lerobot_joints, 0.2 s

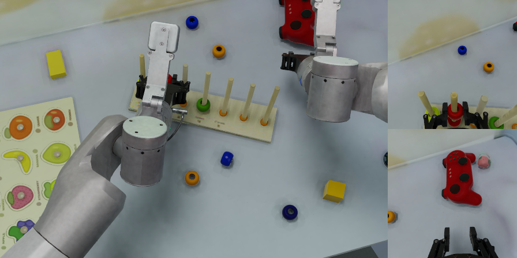R joints 85 46 -115 -97 128 -8 -58, 542 -287 75, 63 -24 -74, -36 -93 0, 33. L joints -42 17 60 -83 -64 37 38, 570 -31 70, 74 -29 -61, -40 -92 -5, 25. Camera 131 44 842, 39 -12 -91, -28 -96 0
{"right_j1.pos": 85.1, "right_j2.pos": 46.1, "right_j3.pos": -114.7, "right_j4.pos": -97.0, "right_j5.pos": 128.3, "right_j6.pos": -7.5, "right_j7.pos": -57.8, "right_grip.pos": 47, "left_j1.pos": -42.3, "left_j2.pos": 16.9, "left_j3.pos": 59.6, "left_j4.pos": -83.3, "left_j5.pos": -63.9, "left_j6.pos": 37.1, "left_j7.pos": 38.4, "left_grip.pos": 35}

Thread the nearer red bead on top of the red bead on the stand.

{"right_j1.pos": 85.1, "right_j2.pos": 46.1, "right_j3.pos": -114.7, "right_j4.pos": -97.0, "right_j5.pos": 128.3, "right_j6.pos": -7.5, "right_j7.pos": -57.8, "right_grip.pos": 46, "left_j1.pos": -41.8, "left_j2.pos": 17.2, "left_j3.pos": 60.0, "left_j4.pos": -82.8, "left_j5.pos": -63.4, "left_j6.pos": 36.4, "left_j7.pos": 37.8, "left_grip.pos": 27}
